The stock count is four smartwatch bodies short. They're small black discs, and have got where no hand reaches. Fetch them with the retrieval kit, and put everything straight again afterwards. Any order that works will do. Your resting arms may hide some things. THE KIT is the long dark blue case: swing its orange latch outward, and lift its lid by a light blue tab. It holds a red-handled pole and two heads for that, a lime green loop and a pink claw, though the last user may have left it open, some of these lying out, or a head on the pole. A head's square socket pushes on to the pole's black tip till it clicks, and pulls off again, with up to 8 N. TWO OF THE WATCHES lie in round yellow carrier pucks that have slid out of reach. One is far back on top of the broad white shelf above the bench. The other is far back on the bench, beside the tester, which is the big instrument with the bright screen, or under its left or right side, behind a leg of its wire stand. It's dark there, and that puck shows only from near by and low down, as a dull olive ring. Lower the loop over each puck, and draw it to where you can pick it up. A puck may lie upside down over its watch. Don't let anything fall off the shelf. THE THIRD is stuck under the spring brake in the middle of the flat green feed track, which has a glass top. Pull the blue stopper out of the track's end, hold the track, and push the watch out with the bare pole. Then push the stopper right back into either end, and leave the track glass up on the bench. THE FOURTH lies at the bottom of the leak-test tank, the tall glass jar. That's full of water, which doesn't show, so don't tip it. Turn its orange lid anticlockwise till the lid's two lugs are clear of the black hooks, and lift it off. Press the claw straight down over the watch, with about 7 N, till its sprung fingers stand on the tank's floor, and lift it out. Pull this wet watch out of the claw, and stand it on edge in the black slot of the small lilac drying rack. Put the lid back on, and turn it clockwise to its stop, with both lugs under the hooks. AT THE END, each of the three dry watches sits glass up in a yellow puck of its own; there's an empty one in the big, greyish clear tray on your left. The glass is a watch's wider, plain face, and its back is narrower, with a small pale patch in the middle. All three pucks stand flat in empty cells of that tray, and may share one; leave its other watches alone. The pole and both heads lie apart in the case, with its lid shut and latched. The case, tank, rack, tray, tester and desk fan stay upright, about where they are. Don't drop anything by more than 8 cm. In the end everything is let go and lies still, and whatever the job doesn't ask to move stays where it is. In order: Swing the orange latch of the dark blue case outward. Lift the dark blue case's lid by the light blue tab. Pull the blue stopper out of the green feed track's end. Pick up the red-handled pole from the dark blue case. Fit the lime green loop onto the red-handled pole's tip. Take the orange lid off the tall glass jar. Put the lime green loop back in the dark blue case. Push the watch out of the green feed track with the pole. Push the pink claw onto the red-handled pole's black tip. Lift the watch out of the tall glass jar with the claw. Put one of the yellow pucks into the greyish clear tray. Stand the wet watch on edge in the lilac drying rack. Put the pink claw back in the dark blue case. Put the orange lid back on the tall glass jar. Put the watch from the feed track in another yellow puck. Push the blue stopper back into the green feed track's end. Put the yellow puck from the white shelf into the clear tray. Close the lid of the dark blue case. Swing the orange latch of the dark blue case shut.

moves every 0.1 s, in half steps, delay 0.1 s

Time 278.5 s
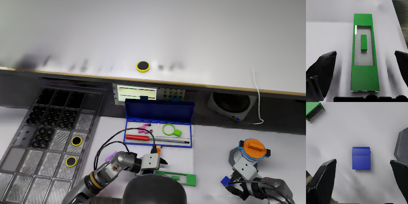C555 R569690302466588534574502567067e580643240 L511693306585552491491498400071e440677281

R498518502502502500481 L510514499500502500482
R496534500502504500481 L518526496500504500482
R496534500500504500489 L518528498500504500490
R496530500 L514526499
R498526500 L512522499
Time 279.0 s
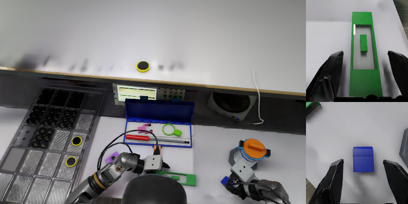C555 R568695302466587535575503566049e580645240 L513697305585552488488497401054e441678281

R500526500500502500500 L512520497
R502520498 L508516497
R500516500 L508514497
R500514502 L506514497
R500514502 L508514497
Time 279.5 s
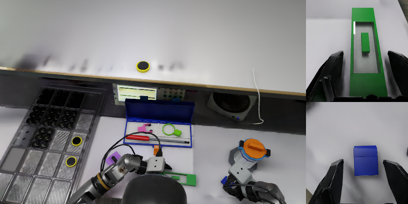C555 R568699302466587535576503565049e580647240 L515700305584552488488498401054e443679281

R502516500 L506514497
R502516500 L508514497
R502510500 L504512498
R502506500 L502508496
L502504496
